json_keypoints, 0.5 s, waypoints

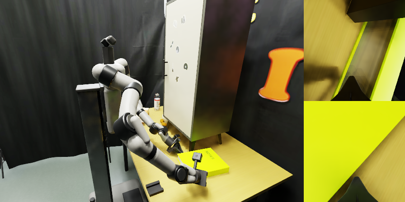R 349 -442 33, 71 30 -64, 55 -81 23, 0. L 367 -240 24, 54 -66 -52, 33 -40 85, 0. Camera -110 -893 672, 35 87 -34, 93 -37 0
{"right": {"points": [263.4, -477.7, 109.2, 343.2, -434.1, 30.2, 354.1, -450.2, 34.8]}, "left": {"points": [302.9, -160.9, 86.2, 370.8, -244.4, 32.1, 364.1, -236.3, 15.0]}}

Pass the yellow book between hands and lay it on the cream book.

{"right": {"points": [269.8, -469.1, 104.8, 347.8, -424.0, 24.9, 358.9, -440.1, 29.2]}, "left": {"points": [309.1, -174.7, 86.7, 376.8, -259.0, 33.5, 370.4, -250.9, 16.3]}}
